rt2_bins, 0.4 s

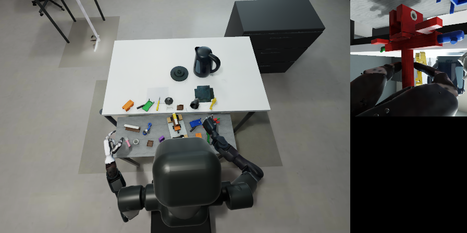R 474 -225 32, 80 -45 -39, 48 87 -2, 16, tips 0 101 166, -2 142 180, -10 98 117, -31 99 119, -48 100 120. L 331 376 161, 71 -70 1, 64 65 42, 51, tips -8 103 160, -6 176 167, 8 110 110, 33 113 109, 41 114 111. Camera 40 24 1092, 40 1 -92, -2 -100 -2

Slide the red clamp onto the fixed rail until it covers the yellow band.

0 119 171 133 126 129 128 255 128 128 128 128 128 128 128 128 128 128 128 128 128 128 128 128 128 128 128 128 128 114 128 128 128 128 128 128 128 128 128 128 128 128 128 128 128
